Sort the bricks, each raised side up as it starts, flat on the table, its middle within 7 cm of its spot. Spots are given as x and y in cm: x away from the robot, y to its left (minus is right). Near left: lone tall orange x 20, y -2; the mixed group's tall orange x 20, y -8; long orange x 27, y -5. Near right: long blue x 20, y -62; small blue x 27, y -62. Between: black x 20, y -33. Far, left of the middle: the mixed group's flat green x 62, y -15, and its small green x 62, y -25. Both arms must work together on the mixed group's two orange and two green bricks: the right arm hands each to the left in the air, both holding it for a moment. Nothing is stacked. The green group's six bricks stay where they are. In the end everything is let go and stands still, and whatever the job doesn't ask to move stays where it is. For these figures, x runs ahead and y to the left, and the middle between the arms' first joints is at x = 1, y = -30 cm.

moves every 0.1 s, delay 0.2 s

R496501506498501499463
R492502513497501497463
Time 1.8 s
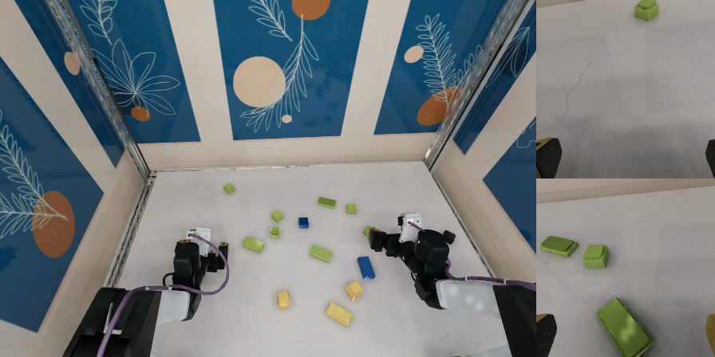C547 R591685370487539591599509510093 L453690361499547588599512495093

R486502526493503496481
R481502536491504495500
R487501528493504496500
R489506526491506497500
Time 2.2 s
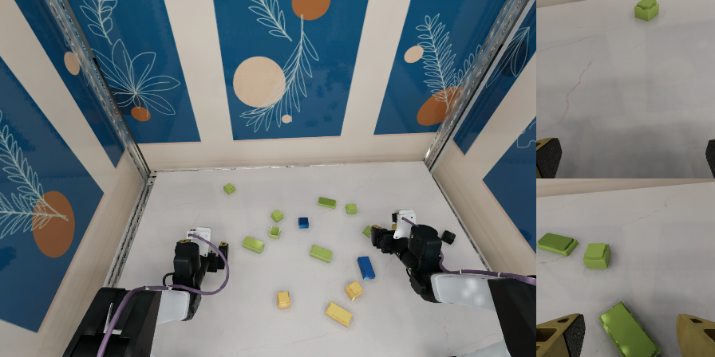C547 R587686374488542590599506510057 L453690361499547588599512495093

R489511526488507497500
R485509529489506497500
R485506527490505497500
R490508520490506498500
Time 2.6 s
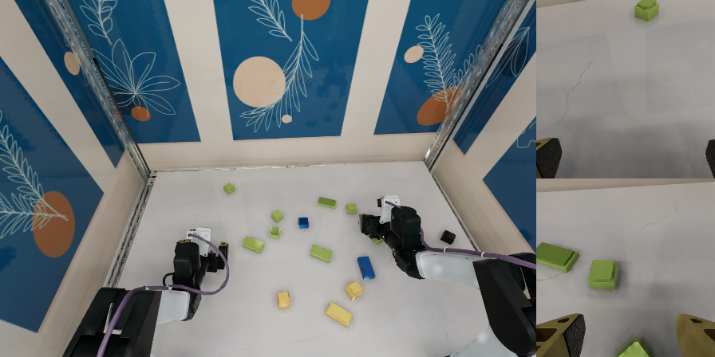C547 R582686384492549587600503507057 L453690361499547588599512495093

R492510517490506498500
R493509514491505498500
R495508511493504498500
R496507509494504498500
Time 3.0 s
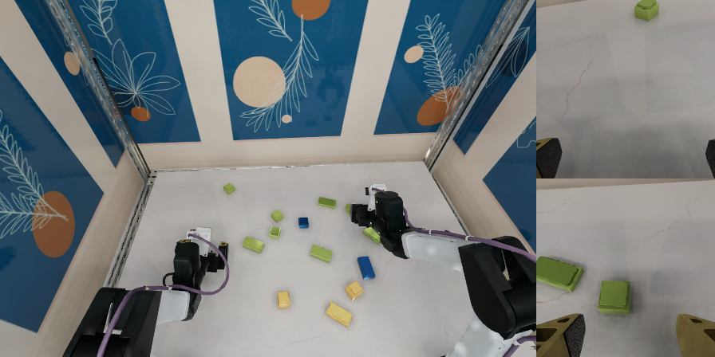C547 R578686391495554584600502504057 L453690361499547588599512495093

R496506508495504498500
R495505508496503498500
R495503509496503498500
R495503509497503499500
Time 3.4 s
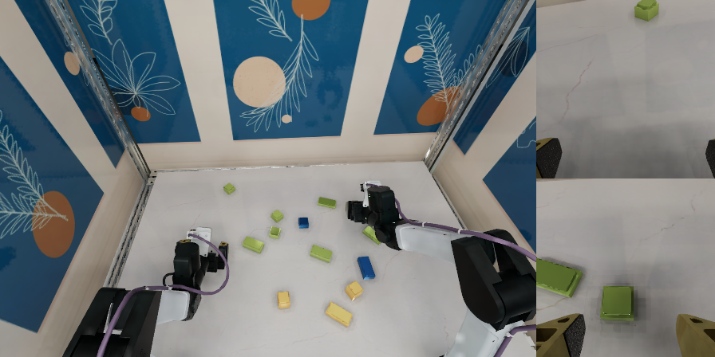C547 R576688394498559581600500502057 L453690361499547588599512495093

R496502509497503499500
R497503505497502499500
R498503503498502499500
R499502502
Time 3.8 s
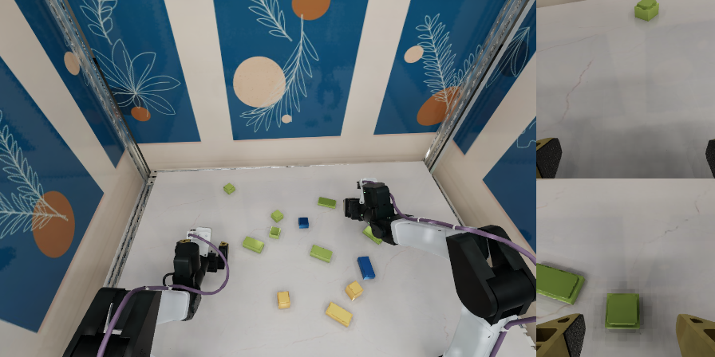C547 R575688396500560580600499501057 L453690361499547588599512495093

R499502503
R498502503
R498501503
R498501502
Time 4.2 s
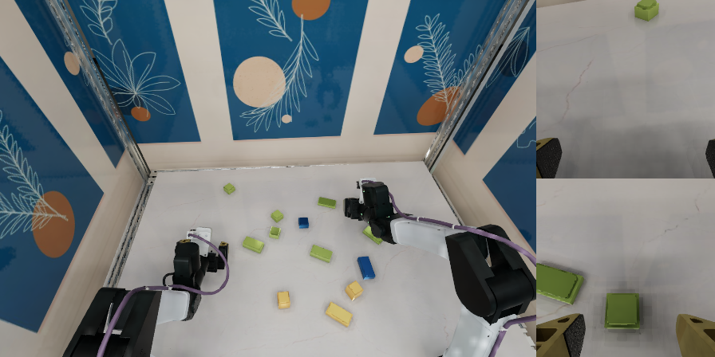C547 R575689396501561579600498501057 L453690361499547588599512495093

hold
hold
hold
hold
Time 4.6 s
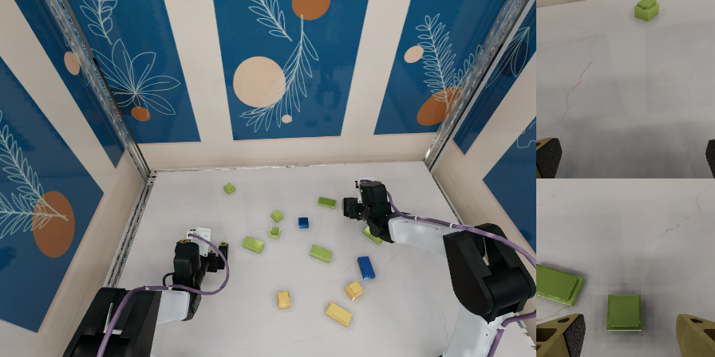C547 R574689397502562579600498500057 L453690361499547588599512495093

hold
R498504505502500501500 L503495501500503499463
R495508510504499501500 L507490502499505498463
R494519511504499501500 L514487504499511498480
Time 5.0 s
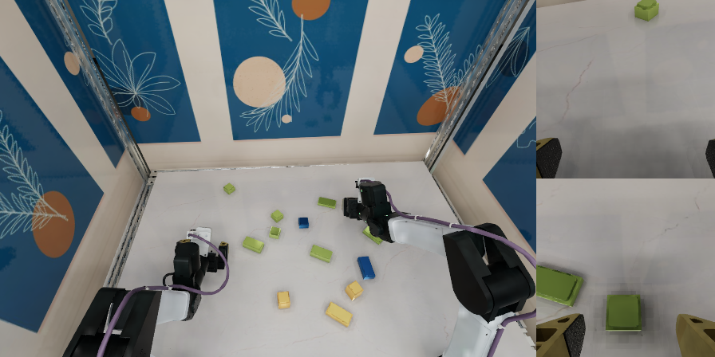C547 R574689397502562579600498499057 L453690361499547588599512495093

R493524512505499502500 L520482508499517497500
R495524507504499501500 L526479512501522497500
R497523502502499501500 L530480512500525497500
R498512500 L533483510500527497500
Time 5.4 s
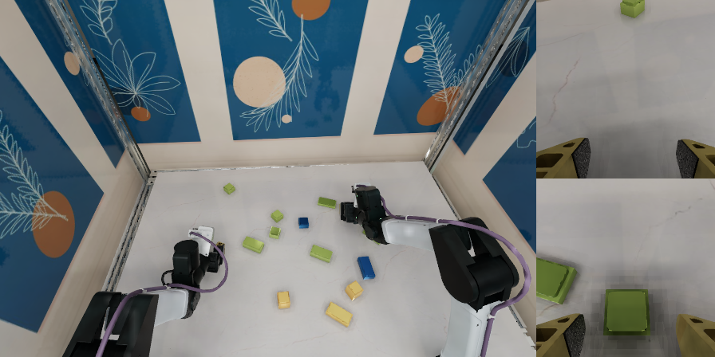C547 R573698398502564577600497500057 L456689361507549587599510487056

R499505499503499501500 L534486509499528497500
R499502499503500501500 L534489508499529497500
R499502498 L534494506498529497500
R500503497 L533497504497529497500
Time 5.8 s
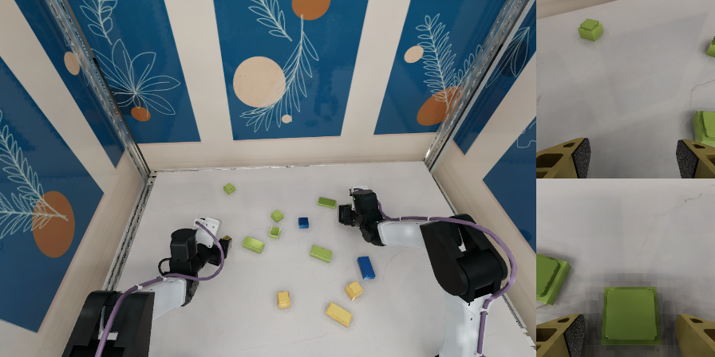C547 R573702399502563577600497500057 L464685365527548583593507465056

R500504497 L533497503498529497500
R501504497 L533496503498529497500
R501502498 L533496503498529498500
R500501499501500500460 L533496502498529499500
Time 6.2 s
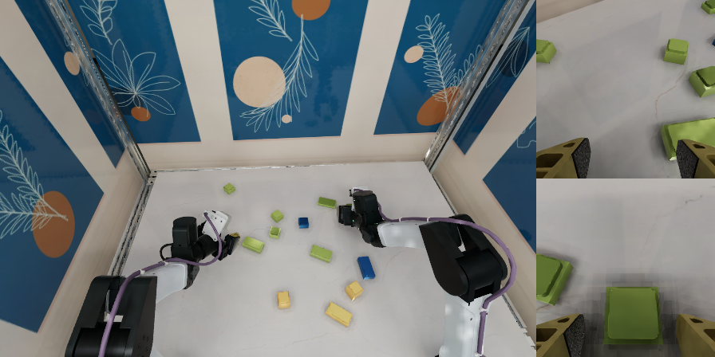C547 R573702399502562578600498500057 L472684368548549573582505443056

R500500500500500500460 L533496500498529499500
R500500500500500500464 L533498498498529499500
R500500500500499500471 L534499496497530499500
R500500500500499500471 L536499494497531498500
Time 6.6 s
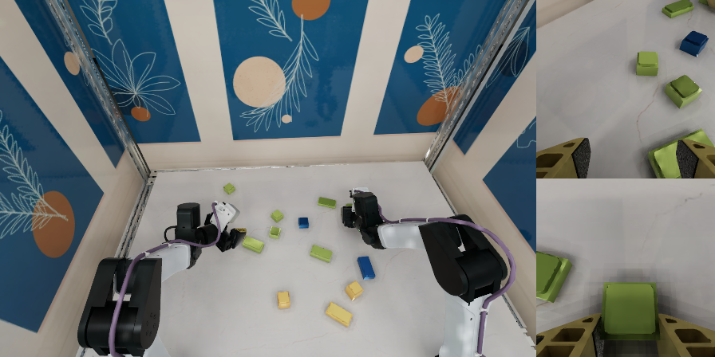C547 R573703399501562579600498500031 L479682372563550560567505426056

R500500500500500500471 L536499493496531498500
R500490499 L535499491496530498500
R500479499 L535500489495530498500
R497469498499497500490 L534500488494530498500
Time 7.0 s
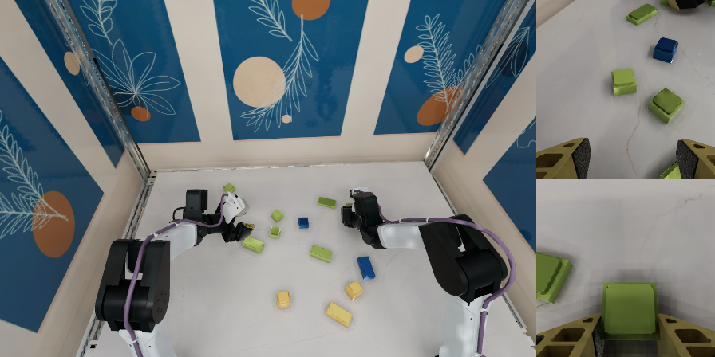C547 R573702399501561579600498500031 L486681375574550545549507413056

R494458497500495500490 L533500487493530498500
R485452496501488500490 L531500485493529498500
R476450496502482501490 L530500482492528498500
R466456494502475501490 L525500479491524497500
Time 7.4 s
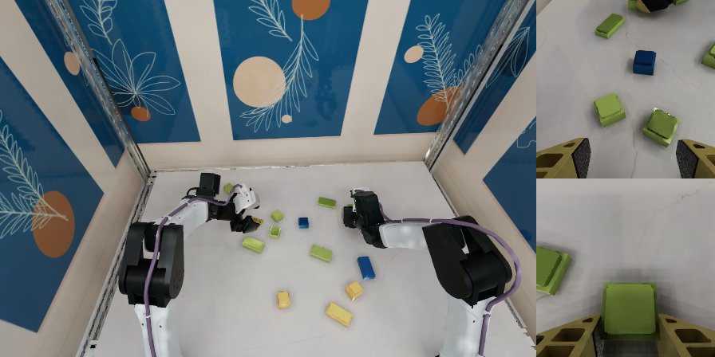C547 R573700397501564577600497500031 L495681379582552523521510403056

R461463491502471501490 L521500478490520497500
R458468489501468501490 L514500476489514496500
R457469488502467501490 L509499478490509496500
R456469487502467501490 L507498479490506495500
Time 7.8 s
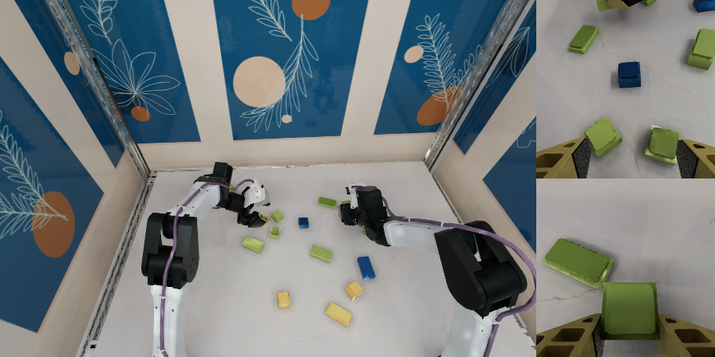C547 R566694395487564576598498519031 L502681380583555507501511401056

R455467488503466502490 L507497483491504495500
R455465488504466502490 L507496486492504495500
R456466487504466503490 L507496487493503495500
R456469484504466502490 L506497489493503495500
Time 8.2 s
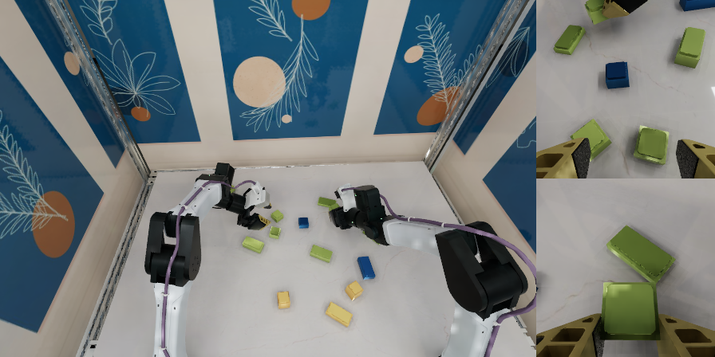C547 R555693392467565568589499545031 L502682378583555502497508400056

R456473482503466502490 L505498491494502497500
R457476481502465502490 L502500494496501498500
R458481481501465502490 L500500497
R459487479499466502490
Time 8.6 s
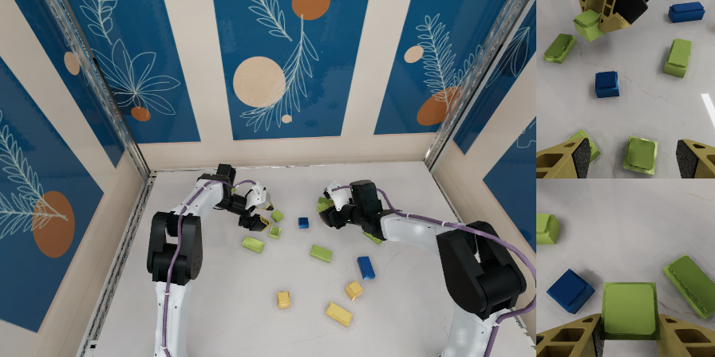C547 R545689389451563560576498565031 L504681376585552497494504400056

R460494476498466501490
R460495473497466501490
R464493474497467501490
R472492477497473501490
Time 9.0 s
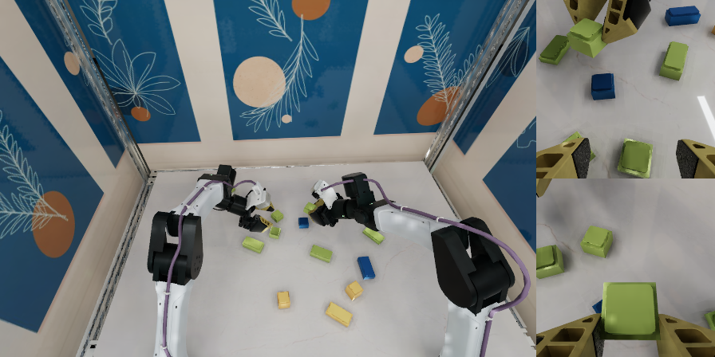C547 R532685386434562543552496586031 L504680375586551496494502400056

R478493478497477502490
R481494478496479502490
R482494480496481502490
R483493481496483502490
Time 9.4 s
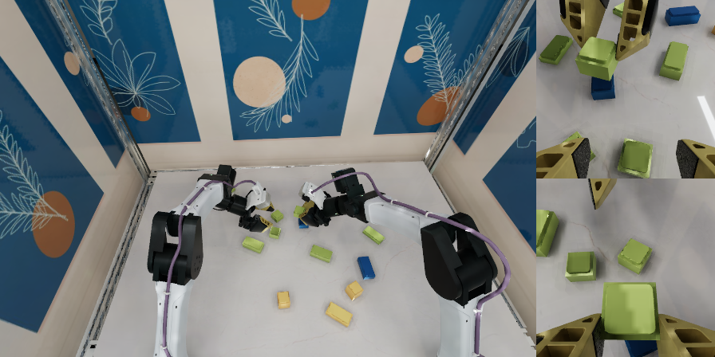C547 R525685383427562529533495594031 L504680375586551496494502400056

R486492482496485502490
R488492483496486502490
R488492484496487502490
R488492484496487503490
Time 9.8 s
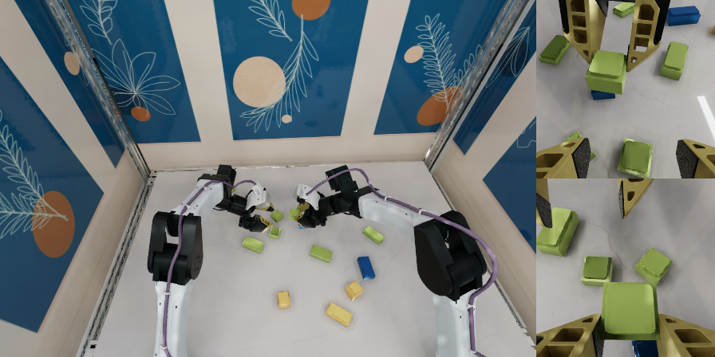C547 R520685381425563519521495598031 L504680375586551496494502400056

R488492483495488503490
R491492484495490503490
R494492486495492503490
R496492487496493503490
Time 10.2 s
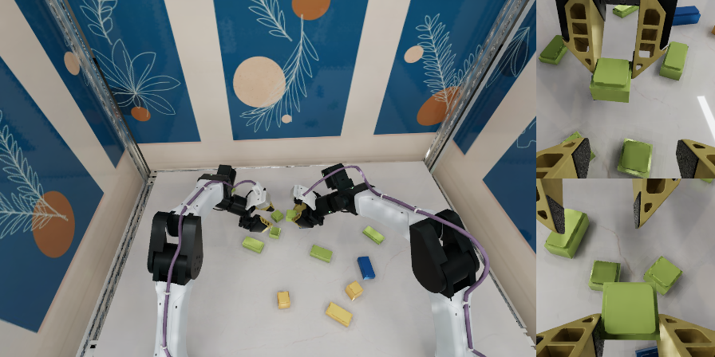C547 R517685380424563514514495599031 L504681375586551496494502400056

R496492489496494503490
R496492489496494503490
R496492489496494503490
R496493490496495503490
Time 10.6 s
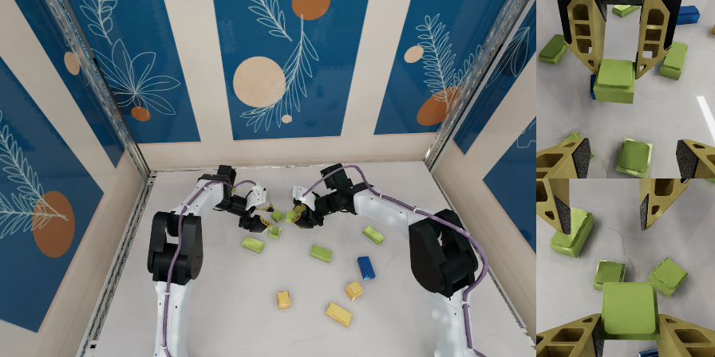C547 R517685379424564512511495599031 L504681375586551496494502400056

R498496492496497502490
R499499494497498501490
R500501497
hold
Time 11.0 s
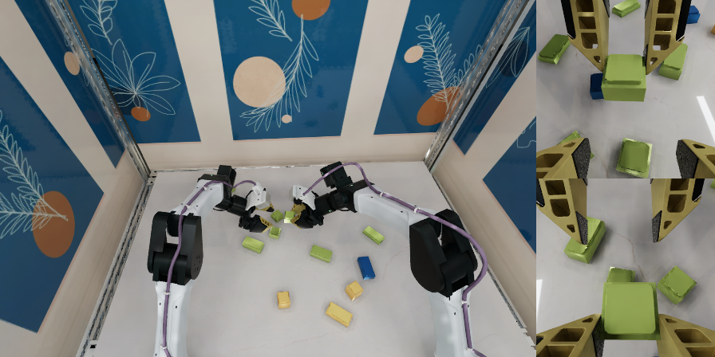C547 R516683377422562507507498600031 L504681375586551496494502400056

hold
hold
R500499502
hold
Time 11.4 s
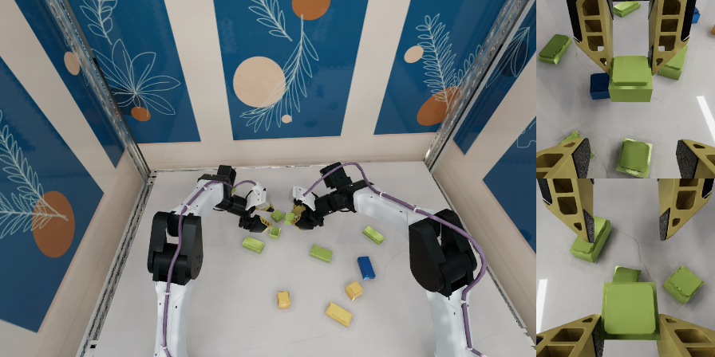C547 R516683376422562505506500600031 L504681375586551496494502400056

hold
L509500500
L516499500
L519498500
L521496499
L518496500
L514496501
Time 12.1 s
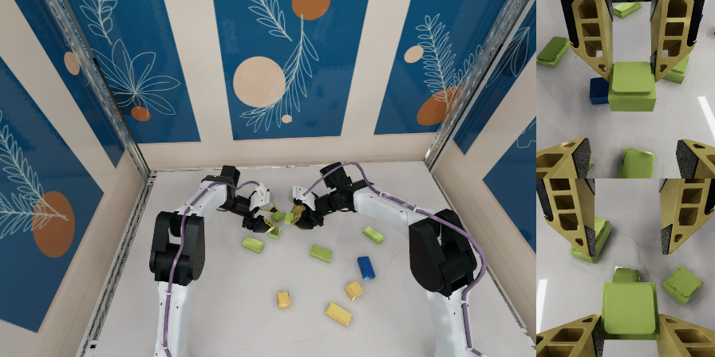C547 R516683376422562505506500600031 L507682375586551495493502400056

L512494502
L511494501
L512494500
L512494500
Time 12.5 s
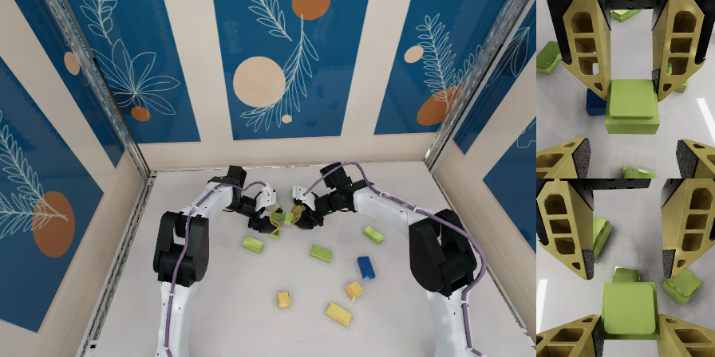C547 R516683376422562505506500600031 L511682374586551495494501400056

L511493500
L508493500
L505493500
L504492501
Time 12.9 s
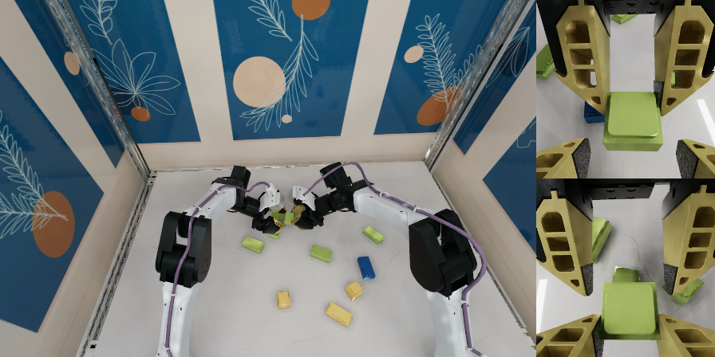C547 R516683376422562505506500600031 L514683374586551495494501400056

L504491501
L503491500
L503492500
L501494501
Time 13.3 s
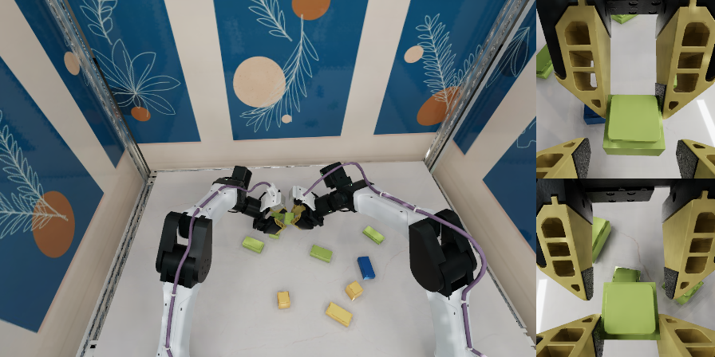C547 R516683376422562505506500600031 L514682374586551495494500400056

hold
hold
hold
L500501501500500500460
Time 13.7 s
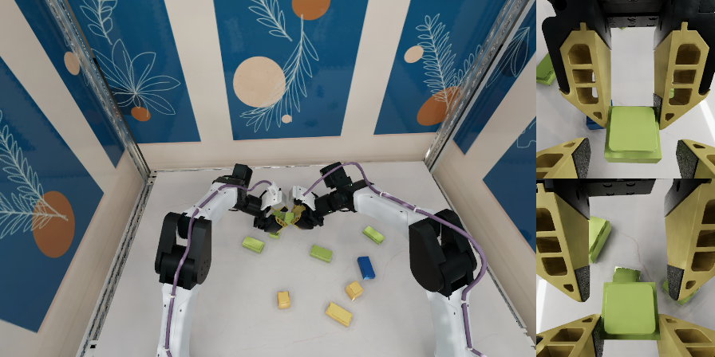C547 R516683376422562505506500600031 L515680374586551496494502400056

L500501501500500500460
L500501501500500500464
L500501500500500500469
L500501500500500500469
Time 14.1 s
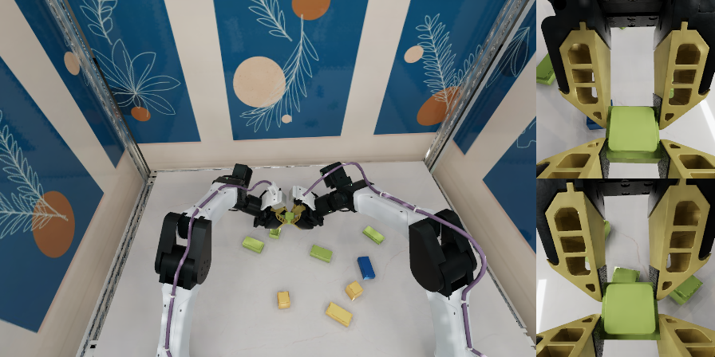C547 R516683376422562505507500600031 L515680374586551496494502400031

L500501500500500500469
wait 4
R500500500500500500526
R500500500500500500526
R500500500500500500522
hold
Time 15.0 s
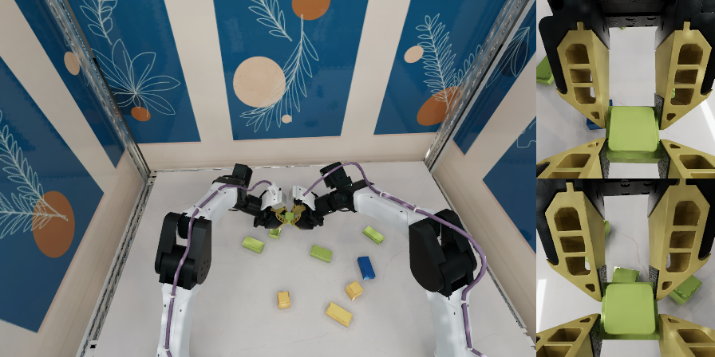C547 R516683376422562505507499600034 L515680374586551496494502400031

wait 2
R509496498500501500500 L490501501
R517492496500503499500 L480501502
R521492492499508496500 L474502516499495500490
R525491488499513494500 L471502528499490500490
R522484489500514494500 L474503532498488500490
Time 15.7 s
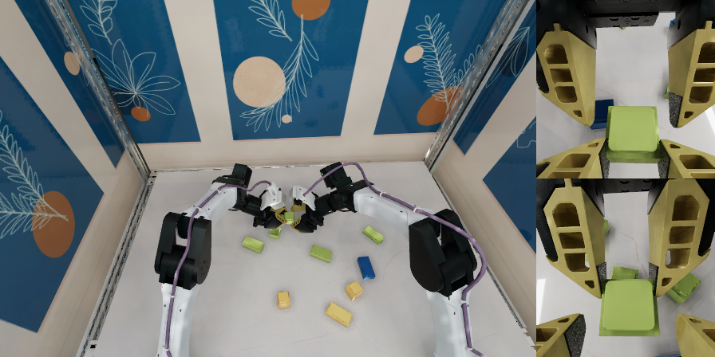C547 R517684376422563506507500600056 L514680375586551497494504400031

R519480492502517495500 L483509538497486500490
R516482494502518494500 L491513544497484500490
R516488491500519494500 L494515547497483500490
R515490491499519493500 L494516551497481500490
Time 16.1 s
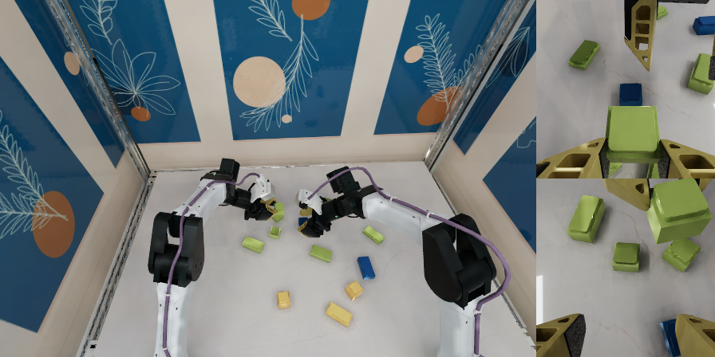C547 R523684373427568512517501598056 L507678382586551505504504400031

R514490489499520493500 L493514555498479500490
R513490490499519494500 L493513553499480500490
R514490490499520494500 L493516554499479500490
R514490490498520494500 L492519556499479500490
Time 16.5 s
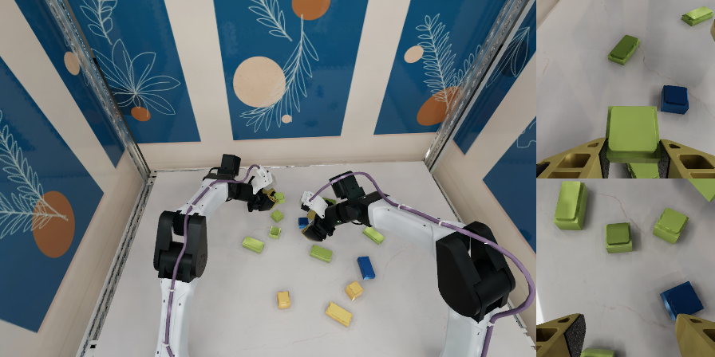C547 R528684370437574524536500593056 L507680396584551520521502402031

R515491489498520494500 L493522554500479500490
R516492487497523493500 L493532547500482501490
R519494483495525492500 L494540539500484501490
R522496480493528491500 L494541530501489500490
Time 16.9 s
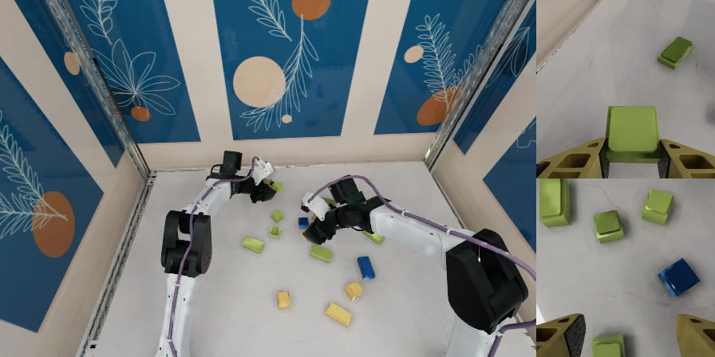C547 R530683368447578532551499586056 L507683409579551534539501408031

R525498478491529490500 L494539521501493500490
R527500477490530490500 L495531515502495500490
R528501476489530490500 L496525512503497500490
R529499476489531491500 L496523510503498500490
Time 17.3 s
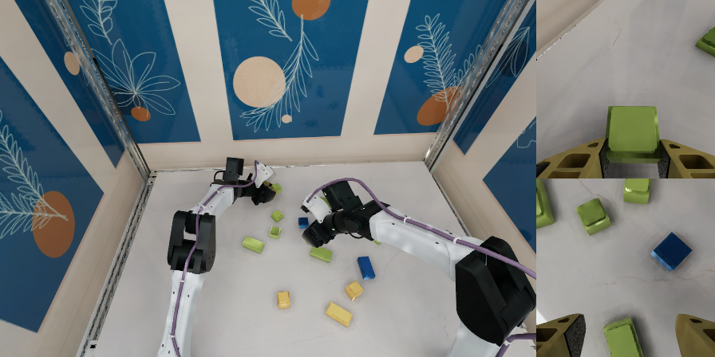C547 R533683365460583538569499573056 L506693415575553540547500412031

R528497476490531491500 L495526507
R527492478490531492500 L495527505
R525489479491530493500 L496526503
R525488480491530494500 L496524503
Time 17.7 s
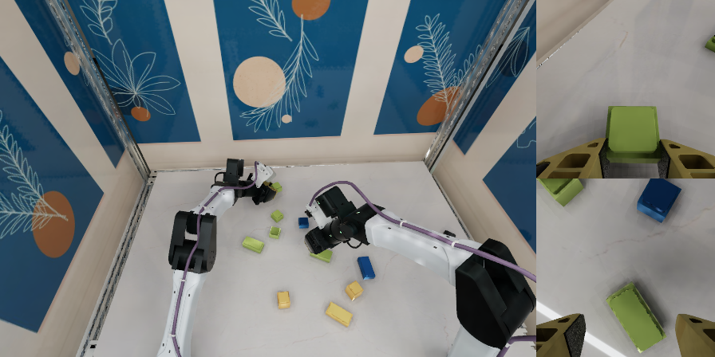C547 R537686360475590536583501556056 L506694417575551542548502412031

R526492478489530494500 L496523503
R527495476488530494500 L495523503
R526497475487530494500 L495524503
R525501474486530494500 L496521502
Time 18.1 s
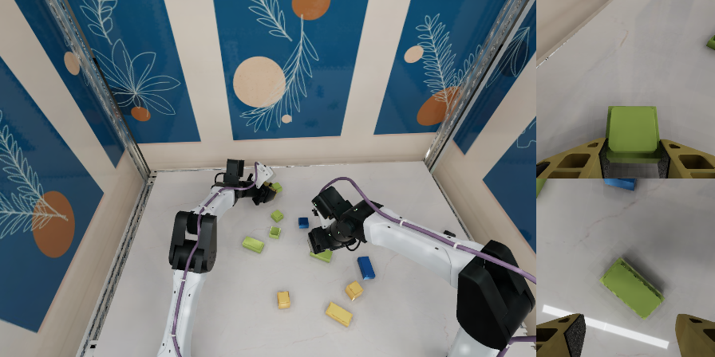C547 R541685355487594532595502532056 L506694417575550543548503412031

R525503473485529494500 L498513501
R526505472485529494500 L498503501
R526505471484529495500 L499501500
R525504471484529497500 L499501500
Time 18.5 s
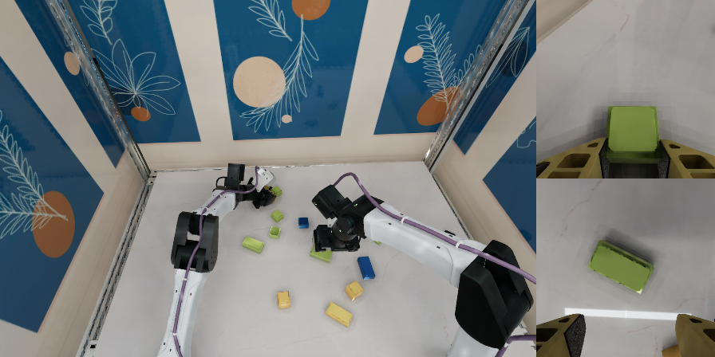C547 R545684350495597524600504503056 L506700418575551542548502412031

R524503471483529498500 L498501500
R524503472483530500500 L499501500
R524503471483529500500
R523503470483529501500
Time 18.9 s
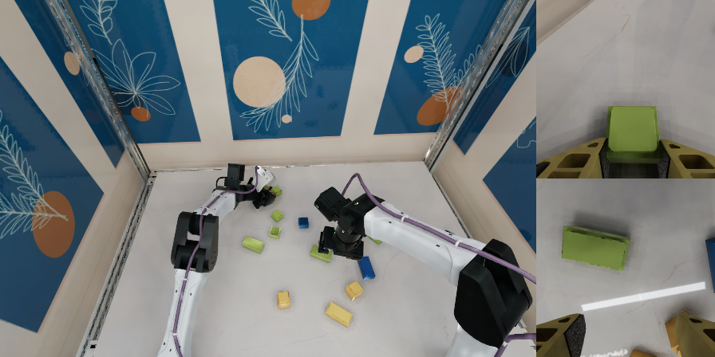C547 R549685345500599513597503478056 L506700418575551543548502413031

R523503467482529502500
R524504464482529503500
R524503461482528504500
R523499461484528505500
